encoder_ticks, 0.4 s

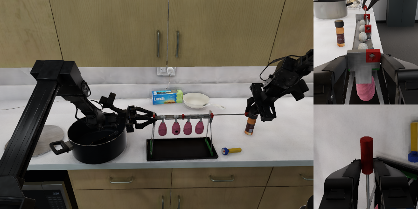R joints -8 17 23 20 21 61, 478 -346 189, 50 3 -86, -86 -2 -50, 14. L joints -4 58 -10 -98 90 140, 482 36 176, 1 -99 10, -100 -1 1, 38. Camera -189 44 591, 88 -3 -47, -3 -100 0
1951,2239,2309,2273,2289,2743,14,1997,2713,1939,929,3077,3645,38

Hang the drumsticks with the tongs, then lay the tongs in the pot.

1974,2237,2314,2244,2282,2785,0,1997,2713,1939,929,3077,3645,30
